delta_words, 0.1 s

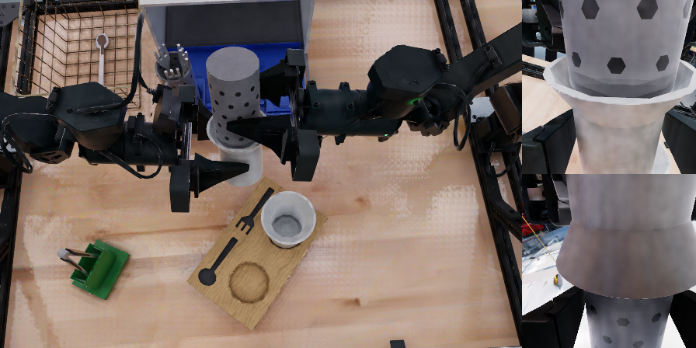R -35 485 255, -99 -13 -1, 5 -31 -95, 58. L -36 556 232, 99 13 1, 5 -31 -95, 58. Camera 791, -1 94 33, 100 1 0

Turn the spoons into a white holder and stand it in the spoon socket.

R down 1 near 4 tipaway 6 close 14 L up 2 away 4 tipaway 6 close 14
